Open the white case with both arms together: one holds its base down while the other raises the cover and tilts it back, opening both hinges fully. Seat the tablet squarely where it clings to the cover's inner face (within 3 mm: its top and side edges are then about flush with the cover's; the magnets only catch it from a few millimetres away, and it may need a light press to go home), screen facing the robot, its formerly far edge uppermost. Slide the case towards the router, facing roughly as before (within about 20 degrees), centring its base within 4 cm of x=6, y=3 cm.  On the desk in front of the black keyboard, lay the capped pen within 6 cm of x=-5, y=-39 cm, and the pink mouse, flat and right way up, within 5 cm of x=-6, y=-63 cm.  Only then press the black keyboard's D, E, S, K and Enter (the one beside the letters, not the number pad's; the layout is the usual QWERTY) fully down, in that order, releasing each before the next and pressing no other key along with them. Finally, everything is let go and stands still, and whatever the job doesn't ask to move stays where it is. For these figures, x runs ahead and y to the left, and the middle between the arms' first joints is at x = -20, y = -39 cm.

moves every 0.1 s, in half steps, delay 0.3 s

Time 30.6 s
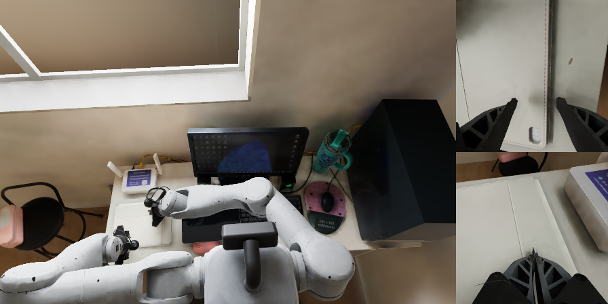C561 R411789334438578512519500598000e526709322 L396789300498597524507524403055e398652251

R521524502498500491500 L500504510
R519524496497500492500 L501502514502500499500
R517524490497500492500e505518494 L500500520504500499500
R516524485497498492500e507520492 L501498522
R516522481494498495500 L501494524506500501500
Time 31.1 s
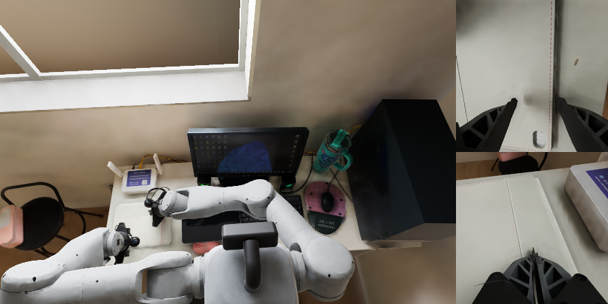C561 R411789334438578512519499598000e527712321 L396790302498598521506521402055e397654252

R514522482494498495500 L501488524508502501500
R515524484495498494500 L500484523508502501500
R515524486495500494500 L500478523510500500500
R515522486495500494500 L501474522510500500500
R516522485495498494500 L503476520510502500500
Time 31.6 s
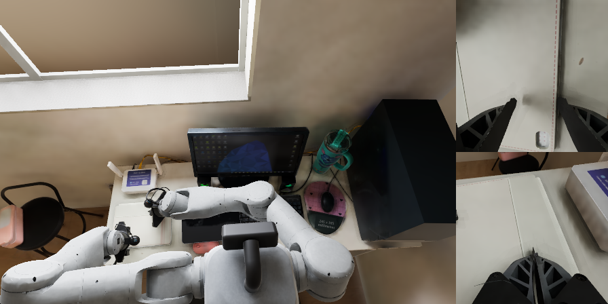C561 R411789334438578512518499598000e528714321 L396790303498598521506521403057e397655252

R516522485495498494500 L503480520510502500500
R516522488495498494500e507518492 L505486506513500500500
R516522491498500494500e507520492 L505492494516500501500
R516522491496502495500 L505500484517500500500
R515520494496500495500 L502510473517500500500
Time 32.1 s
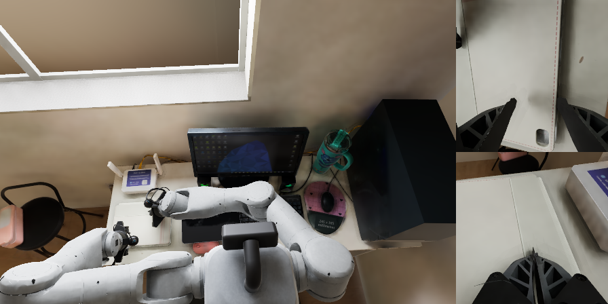C561 R411789334438578512518500598000e527714321 L395786304497597525507525403057e398652251

R515520494496500495500 L503512480517500500500
R515522494496500495500 L504514489514500499500
R515522494495500494500 L504510502507500500500
R515520494497500492500 L502506509
R515520494498500494500 L500500517504500499500
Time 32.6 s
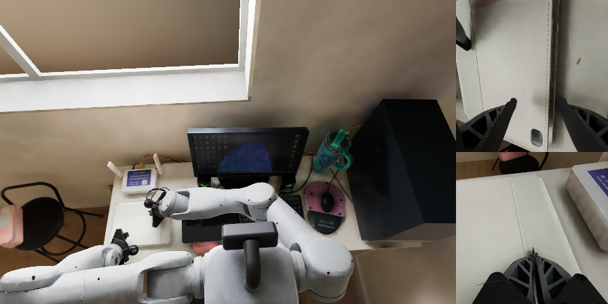C561 R411789334438578512518499598000e528716320 L396786302497591541506541409056e399651249

R515522494498500494500 L500496520507500500500
R515522494496500495500 L499492516
R515520494496500495500 L500488513503500500500
R515520494498500494500 L500476510508500501500
R515522494498500494500e505514494 L498464511517500502500
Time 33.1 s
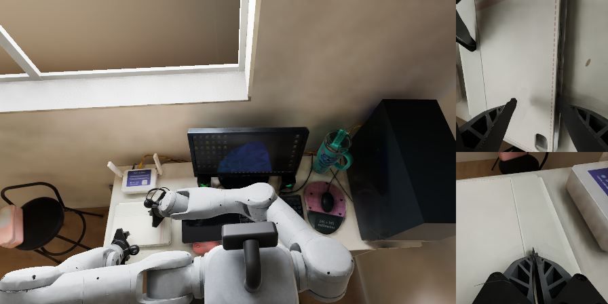C561 R411789334439578512518500598000e528716320 L396787304497589546506546412056e398653249

R515522494498500494500e505516494 L500454513521500502500
R517520492495500494500 L501446514523500500500e516470498
R517520492495500494500 L499452516520500500500e516474501
R515522494496500495500 L501462512516502501500
R515522494496500495500 L502478509508502501500
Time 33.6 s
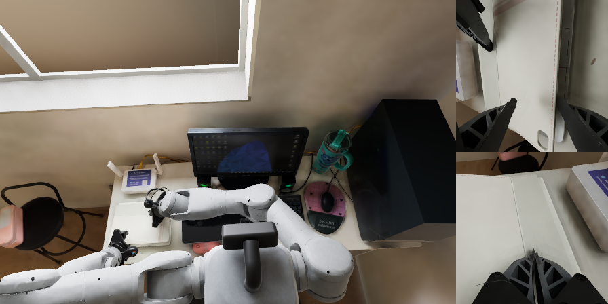C561 R411789334439578512518499598000e528717319 L396780305496583555506555417056e400649248

R515520494496500495500 L500490507
R515520494496500495500 L500494507
R515522494498500494500 L500494507
R515522494498500494500 L500494507
R515520494498500494500 L500494507
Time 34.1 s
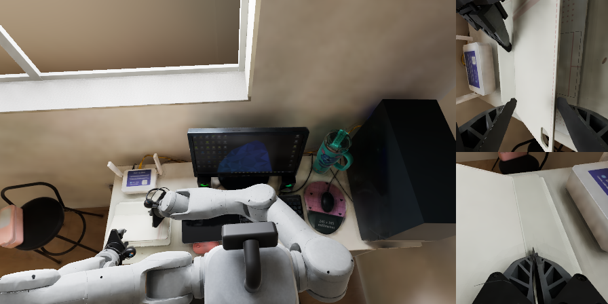C561 R411789334438578512518500598000e528717319 L396775306496579561505562421056e402645248

R515520494498500494500 L502496506
R515522494496500495500 L502498506
R515522494496500495500 L501498504
R514516495 L501500504
R509510496499500496500 L500502503
R514498499 L500506503500504500500
R520484500499500498500 L500510500
R539468498 L504510499502506499500
R553454490 L509512498502508499500
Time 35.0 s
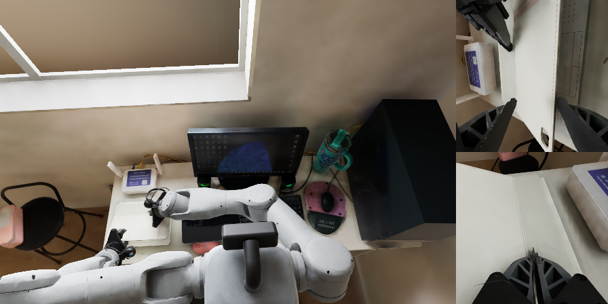C561 R411789333439578512518499598000e530717320 L396775306496579562504562422056e402646248

R570458467 L512512496500506500500
R583464450500500500500 L515510496502506499500
R584474429496500498500 L515510496502508499500
R580476423 L514510495502508499500
R552494409499498498500e536514495 L514510495502506499500
